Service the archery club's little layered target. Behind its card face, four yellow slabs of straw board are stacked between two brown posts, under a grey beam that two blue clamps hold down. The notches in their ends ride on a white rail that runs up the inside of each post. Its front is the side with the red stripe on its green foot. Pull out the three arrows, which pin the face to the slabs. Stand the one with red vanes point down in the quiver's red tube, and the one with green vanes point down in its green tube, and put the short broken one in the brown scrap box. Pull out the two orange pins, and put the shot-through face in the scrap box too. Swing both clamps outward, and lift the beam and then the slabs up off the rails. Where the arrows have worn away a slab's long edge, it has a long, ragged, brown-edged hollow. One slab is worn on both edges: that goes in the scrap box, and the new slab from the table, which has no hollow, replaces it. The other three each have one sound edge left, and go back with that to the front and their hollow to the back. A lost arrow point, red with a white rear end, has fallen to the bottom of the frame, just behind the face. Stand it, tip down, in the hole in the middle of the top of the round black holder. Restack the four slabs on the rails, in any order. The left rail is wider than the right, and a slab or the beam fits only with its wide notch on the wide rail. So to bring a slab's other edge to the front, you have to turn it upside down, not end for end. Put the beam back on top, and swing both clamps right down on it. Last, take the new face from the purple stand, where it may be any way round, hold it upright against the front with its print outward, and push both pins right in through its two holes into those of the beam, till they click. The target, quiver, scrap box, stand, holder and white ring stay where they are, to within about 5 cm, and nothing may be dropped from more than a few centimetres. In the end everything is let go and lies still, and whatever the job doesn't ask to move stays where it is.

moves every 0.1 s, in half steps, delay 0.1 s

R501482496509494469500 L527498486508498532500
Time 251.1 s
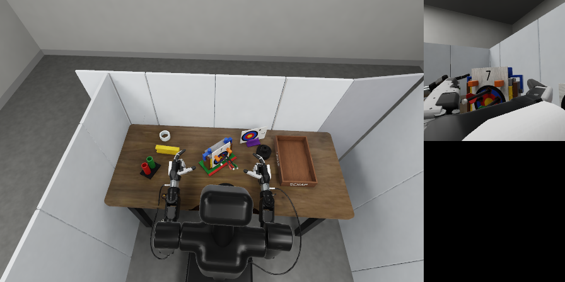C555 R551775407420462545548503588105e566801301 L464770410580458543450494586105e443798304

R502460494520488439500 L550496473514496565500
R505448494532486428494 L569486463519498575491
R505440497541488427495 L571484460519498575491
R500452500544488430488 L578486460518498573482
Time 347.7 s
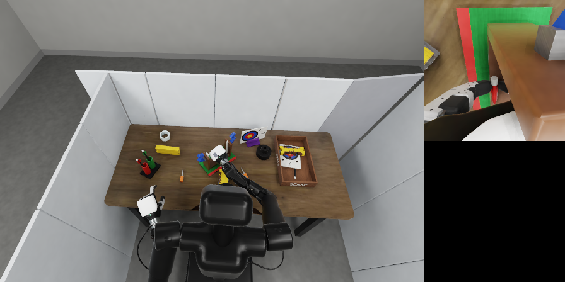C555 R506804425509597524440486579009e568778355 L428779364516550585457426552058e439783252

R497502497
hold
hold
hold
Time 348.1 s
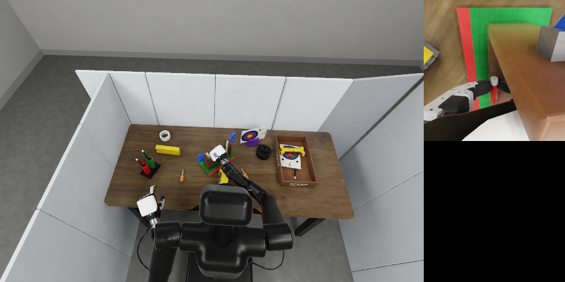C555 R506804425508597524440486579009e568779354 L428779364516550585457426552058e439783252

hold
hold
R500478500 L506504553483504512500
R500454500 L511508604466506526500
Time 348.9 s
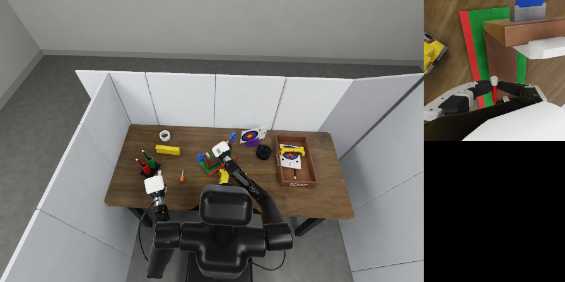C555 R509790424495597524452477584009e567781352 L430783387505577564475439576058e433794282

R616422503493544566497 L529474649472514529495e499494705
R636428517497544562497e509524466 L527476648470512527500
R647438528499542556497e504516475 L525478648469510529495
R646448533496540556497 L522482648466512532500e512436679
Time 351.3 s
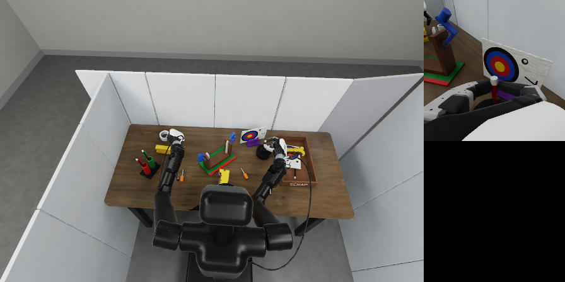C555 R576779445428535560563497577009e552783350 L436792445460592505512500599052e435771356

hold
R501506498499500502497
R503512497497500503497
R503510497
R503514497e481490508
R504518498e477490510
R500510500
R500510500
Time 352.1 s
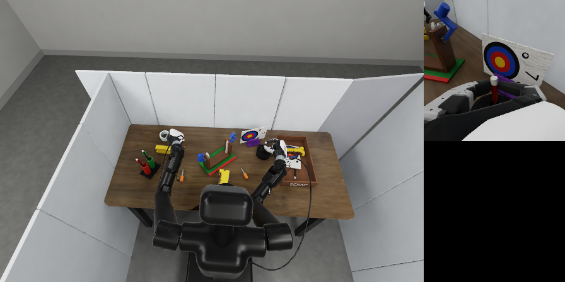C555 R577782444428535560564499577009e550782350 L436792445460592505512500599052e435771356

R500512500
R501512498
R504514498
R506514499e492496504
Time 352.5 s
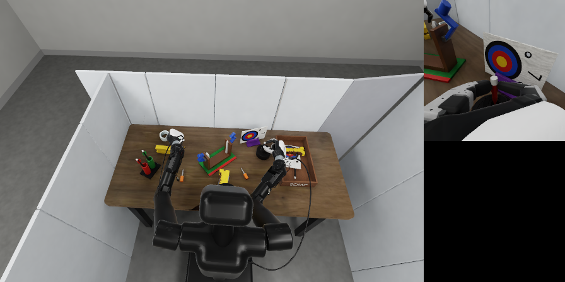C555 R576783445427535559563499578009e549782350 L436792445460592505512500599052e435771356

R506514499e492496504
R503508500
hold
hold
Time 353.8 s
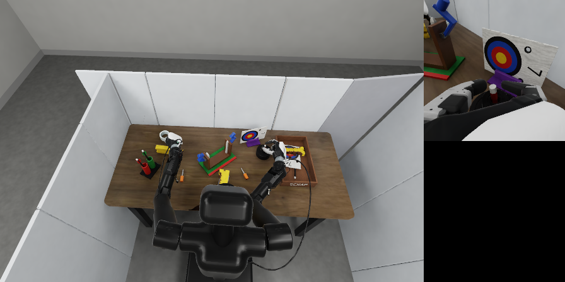C555 R577786444427535559563499578022e549782350 L433801445460592505512500599052e434774354

L504502501500502500460
L504502498500500500481
L503502500500500500480
L503500500500500500480
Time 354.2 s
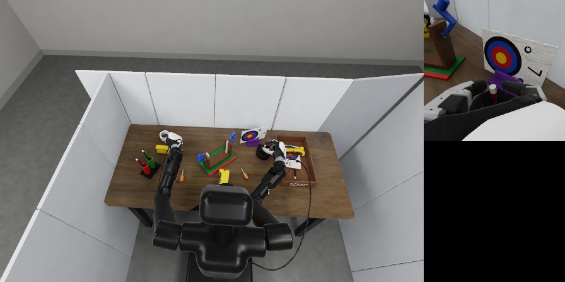C555 R577786444427535559563499578022e549782350 L433801445460591505512500599025e434774354

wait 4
R518482487 L503472500
R534464474 L503444500
R533456462509492492500 L503402503511512506490
R531454458519484482500 L504364508523522513490
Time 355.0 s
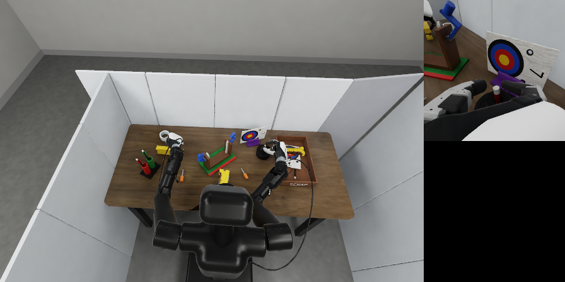C555 R578782442426534558561499579022e551782350 L434797443460592503513502599025e433773354

R510464452525464472500 L510346503531528519490
R496472448529450464500 L524346496532530524490
R485474449525440466505 L544352490534534525490e439454505
R476476453515432471505e629494480 L560358486536538526490e438446509
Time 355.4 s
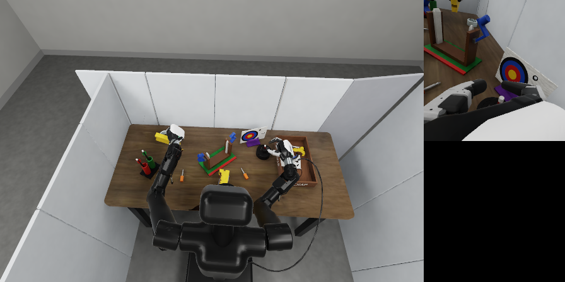C555 R578771433418536544535471589023e563785347 L439771443453584527532488594025e426768355

R465472461499428482511e632468501 L575368481539540529490
R458476466485426483510 L588378476539542529490
R442468476471428492513 L611406471540544530490
R430446488464432500511e610394545 L623426465543546532490e481468511
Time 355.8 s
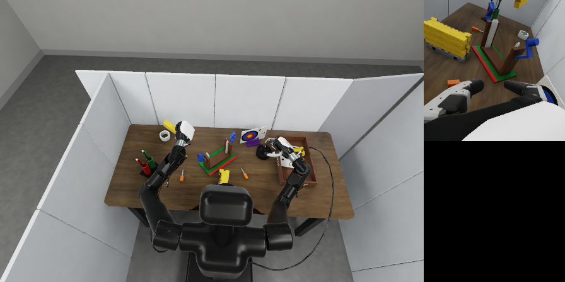C555 R569765424409542498484470594032e585778348 L454748440451564559559475577025e419761356

R420454494447442499516 L635466463541548533490e485480503
R419464502434454493513 L637492461541550535490
R400456512428470494518 L634530461538548533490
R388452521426482489515 L631554462535548530490
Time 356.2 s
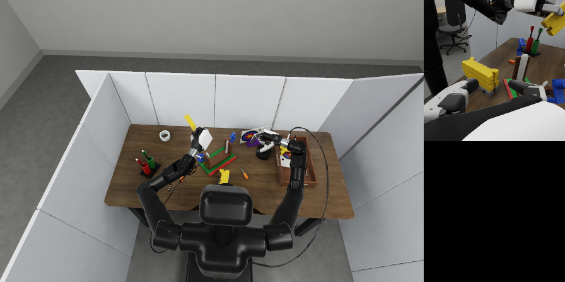C555 R553755422417528452451502587049e598758359 L480740433464530588586473544025e418760357

R375448531435502489522 L624582464532546531490
R368452540446518485518 L613594471533544532490
R376464542469544493513e550304515 L564564485516526518490
R396496550477572484507e554304500 L517534498501508506490
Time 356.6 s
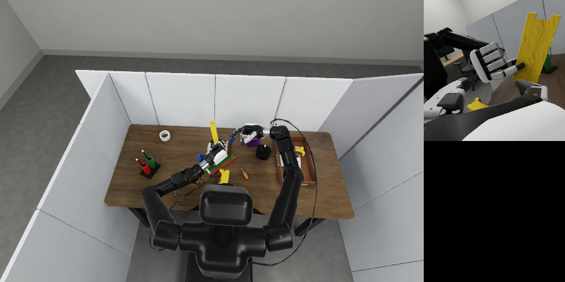C555 R528743427418506443448533579071e594739370 L504753426491502600599486509025e422766355

R428528555478600490505e562362483 L495494503
R446560544475612496500e552422477 L495488503
R458576517474590494500 L495490503
R460578499475564493500 L495490503
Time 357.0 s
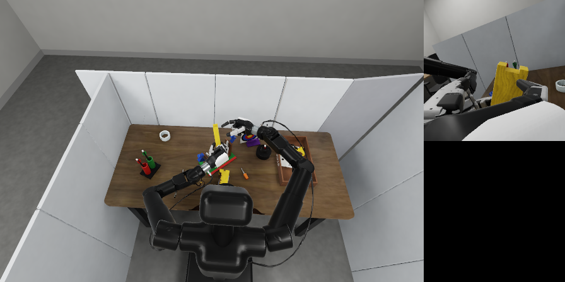C555 R514736436403502475477532592073e599724370 L505757426493503600599487508025e423767354

R474566484482534491500e496474505 L496492502
R484536479492506494500e497466503 L499494502
R495506491
R500486503
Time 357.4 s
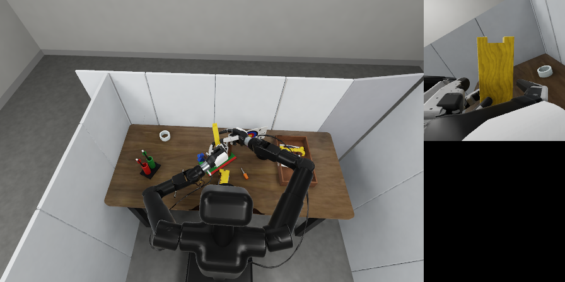C555 R510748433400504495497543590073e599722370 L505756427492502600599486508025e423767354

R502494504
R503496503
hold
hold
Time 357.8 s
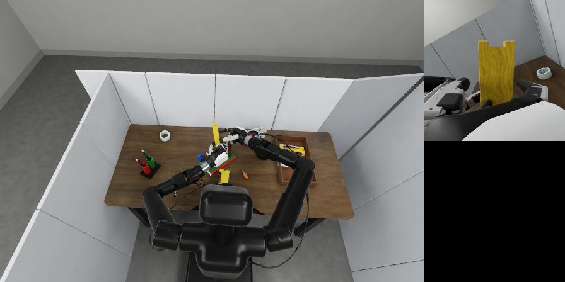C555 R510747434400504495497542591073e599721370 L505755427492502600599486508025e423767354

hold
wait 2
R488500498
R477500500500498500500
R470500499501496498500
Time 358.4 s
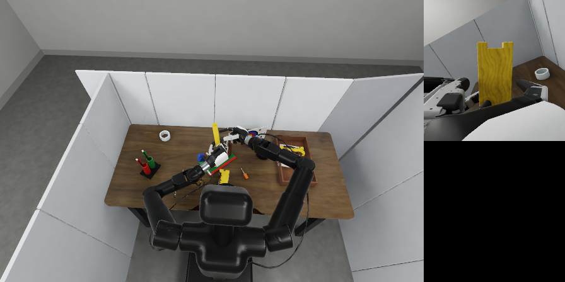C555 R510746434400504497499542591073e599721370 L505755427492502600599486508025e423767354

R465502495e473472514
R470502496500496500500e474464513
R477502497503494497500
R484502497
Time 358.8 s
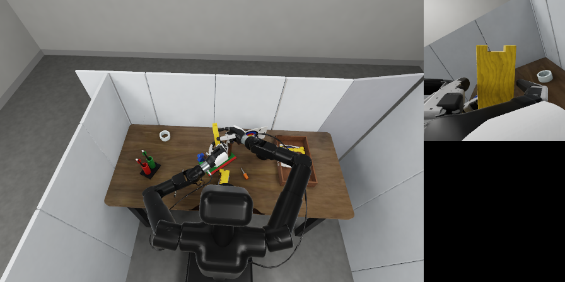C555 R506746434400504495497541591073e596717372 L505755427492502600599486508026e423767354

R490502497
R493504497498498499460e490478502
R495502496498498499460e492478504
R494502495501496498460
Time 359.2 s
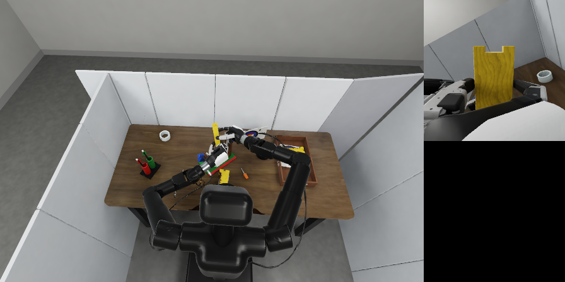C555 R505746435400504495497542591056e594715373 L505755427493502600599486508026e423767354

R494502495501498498460
R495504496500498500460
R497504497498498499460
R497502497
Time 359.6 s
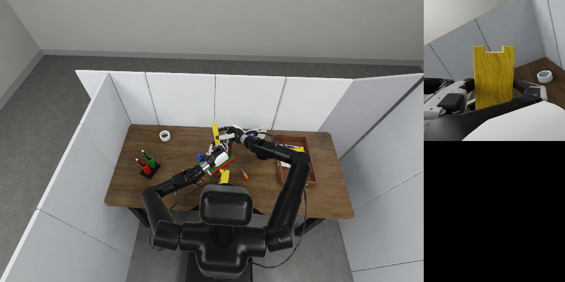C555 R504746435400504495497541591056e594714373 L505755427492501600599486508026e423767354

hold
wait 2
L501502498500500500526
L500502500500500500526
L500502500500500500517
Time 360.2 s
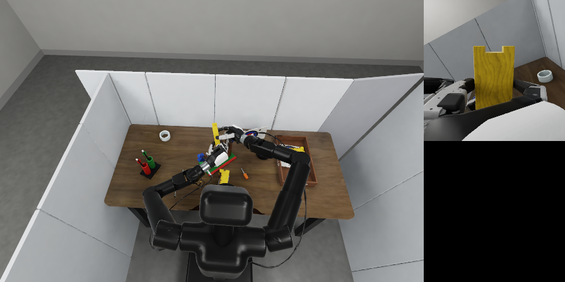C555 R504746435400505494497541591056e594714373 L505755427492502600599486508031e423767354

R502494501 L500502500500500500505
R500490503
R500492503
R500494503
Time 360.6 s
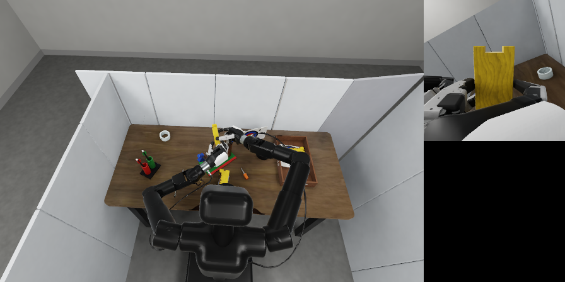C555 R504747434400506494497542591056e593714373 L505755427492501600599486508038e423767354

R500496500 L501500473
L504500444
L501500419494498482500
Re494482501 L494506408489494466500
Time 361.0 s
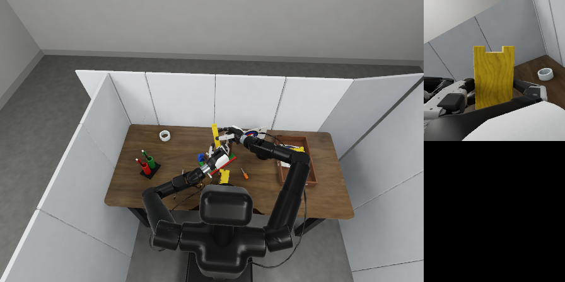C555 R504747434400506494497542591056e593712373 L505753418491501600598482508038e423771349

R500494497515486478490e483448502 L469510398484490443500
R496488492531472455490 L451514391479490427500
R495478493540466445490 L420528395477486423500
R495476496542464441490 L400536401476484424500e520584300
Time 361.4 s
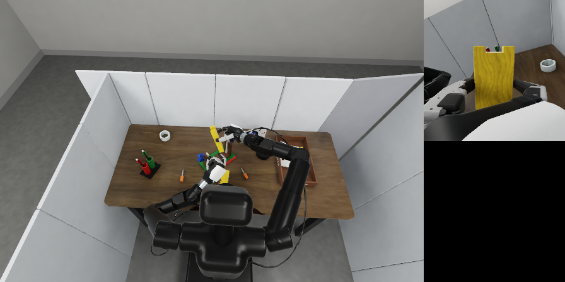C555 R504747432405526483491531595056e590705373 L499753401489512599584448515038e424783332

R493488492540462440490 L385544413475486429500e532568272
R493498492539462442490e434410493 L375548420477484430500
R493512492539464442490e427420492 L363552428477480433500
R496522492542462439490 L360554431477478436500e574492300
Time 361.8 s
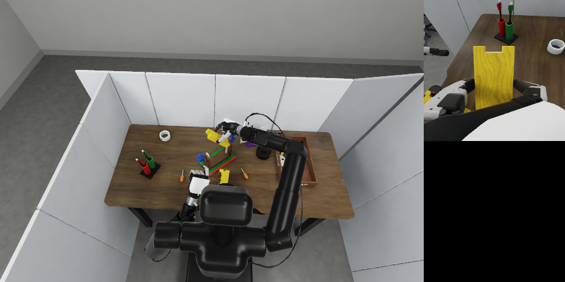C555 R503746430430566473473510596056e581690373 L479759385495530595548417529039e430794295

R496534492542462439490 L358554437481478438500e558474339
R496546489539462439490 L361554440482480439500
R496554492535466444490 L365556445481482441500
R497560495534468448490 L368554447481482441500e502458414
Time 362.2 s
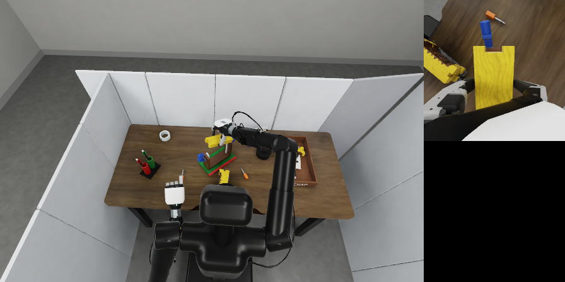C555 R503753429472594483449500586056e567682372 L454768374504543590501410543039e438791266

R501552498521482468490e434492499 L369554449481482438500e508460427
R503540500508494486490e456500500 L372552448481484434500
R507534503503500493490 L421528464489488466500
R508530506 L470506483497494497500e528498484
